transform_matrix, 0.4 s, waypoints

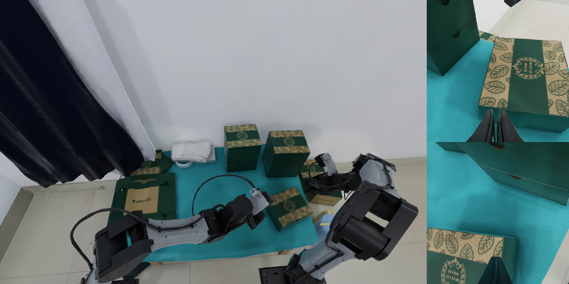R 285 -426 126, 40 56 -72, 40 -82 -41, 0. L 223 -244 115, 42 -80 -43, -89 -46 -3, 6. Camera -46 -63 833, 62 -2 -78, -7 -100 -3
right matrix: 0.824 0.402 0.399 0.285 0.127 -0.817 0.562 -0.426 0.552 -0.412 -0.725 0.126; gripper: 0.000
left matrix: 0.175 -0.888 0.424 0.223 -0.393 -0.458 -0.797 -0.244 0.903 -0.028 -0.429 0.115; gripper: 0.006

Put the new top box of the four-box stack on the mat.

right matrix: 0.837 0.337 0.430 0.341 0.107 -0.873 0.476 -0.401 0.536 -0.353 -0.767 0.231
left matrix: 0.024 -0.935 0.355 0.281 -0.479 -0.322 -0.816 -0.207 0.877 -0.150 -0.456 0.214; gripper: 0.019
